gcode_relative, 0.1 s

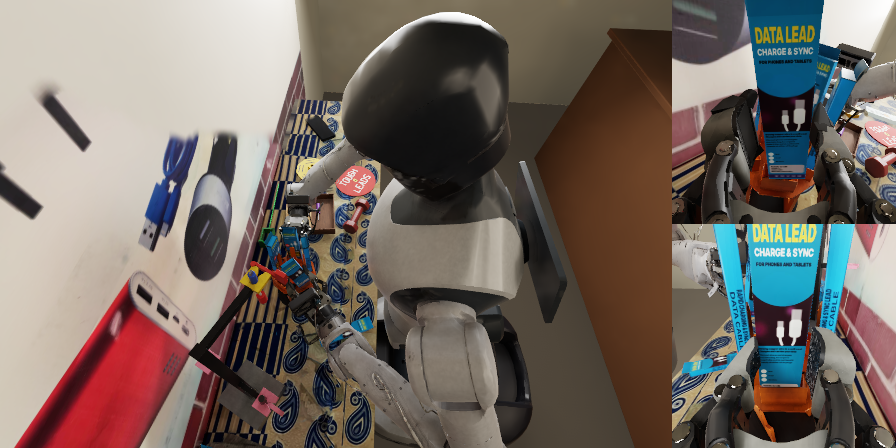R 343 -128 194, -6 98 19, 100 6 0, 40. L 306 -5 253, 65 -74 17, -76 -61 22, 41. Camera 168 380 1055, 5 -57 -82, -100 -9 0

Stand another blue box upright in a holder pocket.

T1 G91 G1 X0.0 Y0.0 Z0.0 A0.0 B0.0 C0.0 S29.4
T2 G91 G1 X0.8 Y-1.2 Z-2.3 A0.0 B0.0 C0.0 S0.0
